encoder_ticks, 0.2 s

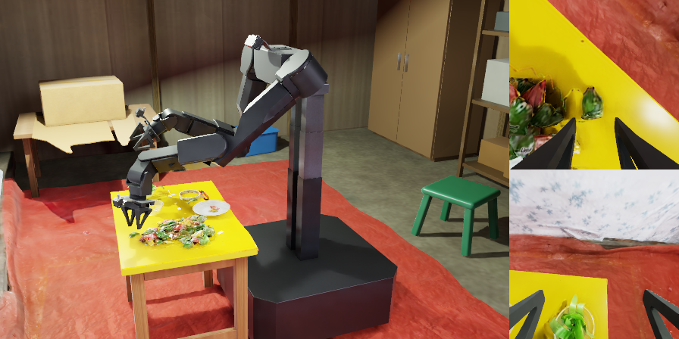R joints -11 10 0 -104 -3 2 57, 613 -260 222, 85 -6 -53, 1 -99 13, 99. L joints 49 7 -46 32 62 65 -41, 675 82 36, 20 15 -97, 62 -78 1, 39. Torso joints 164. Base. Camera 836 1691 807, -33 -88 -34, -94 35 0
1919,2160,2043,865,2011,2065,2700,99,2609,2130,1525,2415,2752,2785,1578,39,164,0,0,2048

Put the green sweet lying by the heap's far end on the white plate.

1919,2160,2043,865,2011,2065,2700,99,2608,2114,1491,2421,2744,2724,1545,40,164,0,0,2048
